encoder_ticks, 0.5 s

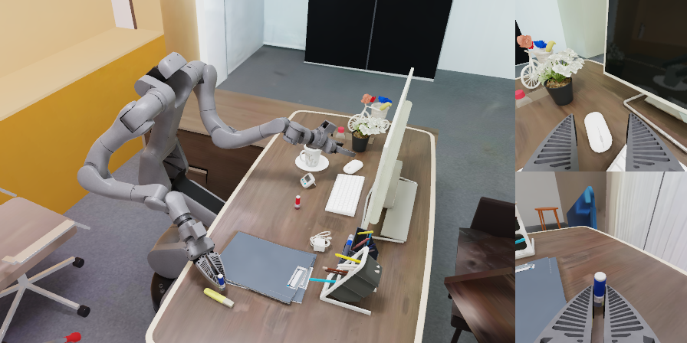R joints -117 -22 20 -136 46 -23 -40, 414 -508 59, 75 -48 -45, -54 -84 -1, 17. L joints 53 -19 -4 -103 -5 49 53, 666 373 132, 60 63 -49, 72 -69 0, 89. Camera 901 -1460 1240, -29 77 -56, 94 35 0
715,1800,2275,498,2575,1786,1597,17,2650,1836,1999,876,1995,2603,2657,89

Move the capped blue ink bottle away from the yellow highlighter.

685,1751,2269,401,2597,1725,1613,0,2650,1836,1999,876,1995,2603,2657,89
